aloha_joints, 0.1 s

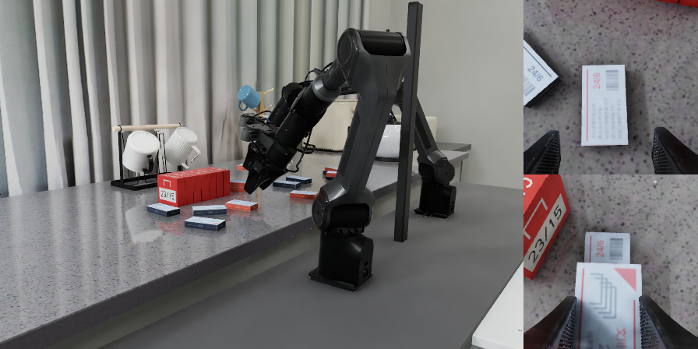R joints 50 123 -108 -21 54 38, 406 59 80, 55 18 -82, 33 -94 2, 35. L joints -36 71 -37 36 40 -67, 263 213 62, 59 9 -80, 14 -99 -1, 59. Camera -344 999 261, 59 -79 -17, -80 -60 1
[-0.621, 1.241, -0.641, 0.625, 0.704, -1.173, 0.59, 0.878, 2.142, -1.886, -0.361, 0.944, 0.665, 0.35]

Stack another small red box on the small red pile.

[-0.621, 1.241, -0.641, 0.625, 0.704, -1.173, 0.60, 0.879, 2.143, -1.882, -0.367, 0.929, 0.666, 0.24]
